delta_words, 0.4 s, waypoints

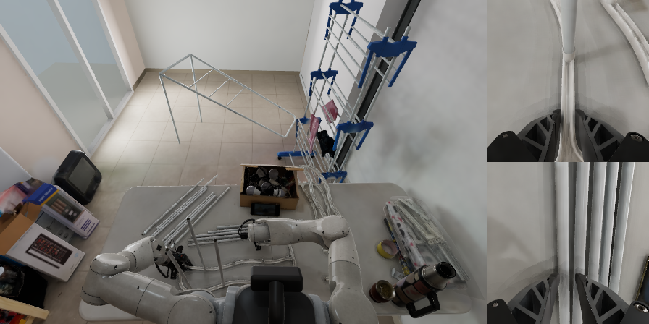R 80 1172 538, -3 94 34, -10 -34 93, 19. L -254 1183 381, 53 85 -3, -6 0 -100, 14. Camera 1196, 1 74 68, 100 -1 0

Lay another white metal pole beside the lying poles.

R left 2 up 20 near 9 tipnear 1 tipleft 8 open 20 L right 0 tipaway 0 close 14
